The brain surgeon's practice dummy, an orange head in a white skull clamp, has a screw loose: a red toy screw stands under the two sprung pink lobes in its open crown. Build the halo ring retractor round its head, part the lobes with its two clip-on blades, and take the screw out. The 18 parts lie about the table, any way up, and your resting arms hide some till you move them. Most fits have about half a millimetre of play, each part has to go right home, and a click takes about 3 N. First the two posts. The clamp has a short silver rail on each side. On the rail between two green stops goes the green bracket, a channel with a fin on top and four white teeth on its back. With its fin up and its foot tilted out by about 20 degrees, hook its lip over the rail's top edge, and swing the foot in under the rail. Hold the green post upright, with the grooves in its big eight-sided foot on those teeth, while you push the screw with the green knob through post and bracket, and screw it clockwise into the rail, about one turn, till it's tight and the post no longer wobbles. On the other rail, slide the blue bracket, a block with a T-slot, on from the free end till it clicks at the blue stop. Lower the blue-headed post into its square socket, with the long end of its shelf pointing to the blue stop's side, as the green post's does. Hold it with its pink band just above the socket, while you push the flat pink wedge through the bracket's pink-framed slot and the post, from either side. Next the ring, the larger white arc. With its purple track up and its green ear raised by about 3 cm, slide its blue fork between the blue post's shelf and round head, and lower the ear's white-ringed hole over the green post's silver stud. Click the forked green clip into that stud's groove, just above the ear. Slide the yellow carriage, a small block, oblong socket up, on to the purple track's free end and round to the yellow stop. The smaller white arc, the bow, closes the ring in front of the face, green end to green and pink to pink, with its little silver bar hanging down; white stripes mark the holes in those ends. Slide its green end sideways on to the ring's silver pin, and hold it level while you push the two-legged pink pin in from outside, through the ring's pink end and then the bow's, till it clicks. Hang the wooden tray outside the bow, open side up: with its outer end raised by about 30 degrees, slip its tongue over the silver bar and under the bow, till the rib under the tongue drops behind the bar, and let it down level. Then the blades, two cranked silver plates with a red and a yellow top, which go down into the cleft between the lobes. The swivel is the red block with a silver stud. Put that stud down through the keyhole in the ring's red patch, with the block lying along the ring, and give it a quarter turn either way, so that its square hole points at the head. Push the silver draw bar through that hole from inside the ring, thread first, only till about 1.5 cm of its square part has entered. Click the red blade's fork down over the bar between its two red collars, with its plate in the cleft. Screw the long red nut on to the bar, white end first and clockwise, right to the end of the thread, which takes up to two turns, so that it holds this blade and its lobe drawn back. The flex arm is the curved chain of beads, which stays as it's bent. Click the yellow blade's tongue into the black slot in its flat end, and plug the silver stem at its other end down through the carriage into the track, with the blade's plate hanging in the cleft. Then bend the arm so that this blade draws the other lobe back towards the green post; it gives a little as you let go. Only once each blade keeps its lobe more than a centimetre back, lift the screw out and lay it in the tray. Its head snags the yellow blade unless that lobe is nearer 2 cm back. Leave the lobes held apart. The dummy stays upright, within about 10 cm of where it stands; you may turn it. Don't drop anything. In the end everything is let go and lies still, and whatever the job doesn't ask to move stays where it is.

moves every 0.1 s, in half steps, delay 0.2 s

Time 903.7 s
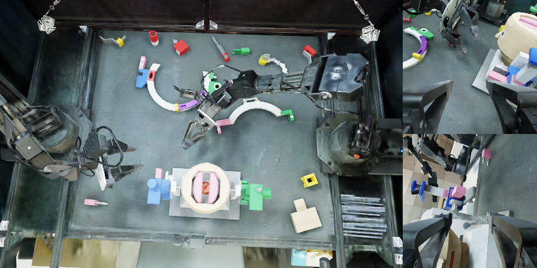C575 R488723301435525428512410458044 L457714292582550527458522588045

R564544635559478486500 L500544606480430533500
R566538635556484483500 L495544599476432532500
R568532635554486483500 L495542590473432530500
R570526638550490482500 L494540582467432527500
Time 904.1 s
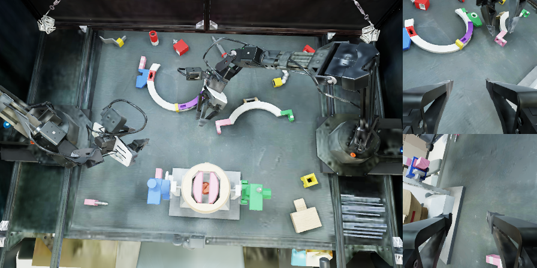C575 R499730323450555433516430430044 L457721311553569549422518559045

R570522638548492480500 L495536578464434522500
R572516638546494479500 L497534575460434518500
R574512636544496479500 L499532575457434513500
R578504635543498477500 L503528576456434507500
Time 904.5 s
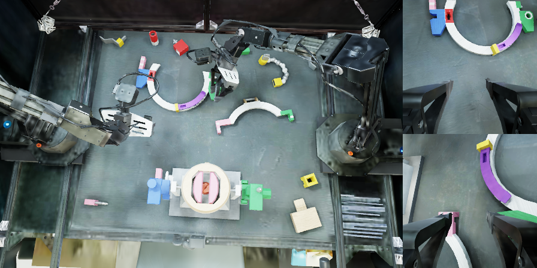C575 R511735347462578450516452413044 L455727326520585549403511520045

R582498638543500477500 L507524578455434502500
R583490634543500477500 L514516586455436492500
R585486632541502476500 L517514590456436486500
R583482622538502478500 L515522576466450486500
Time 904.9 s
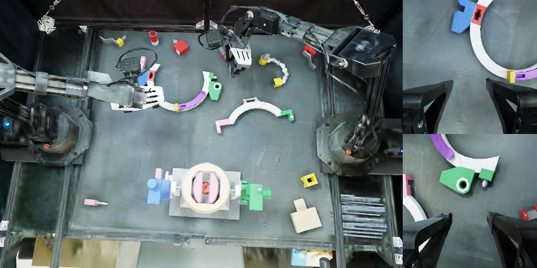C575 R527736373477594474513477404044 L455732342499597526404506473045

R582480613534504477500 L512532559476464488500
R557496581525504484500 L511534530487482492500
R532514550516502491500 L510532514495492495500
R508526524509502497500 L507520505
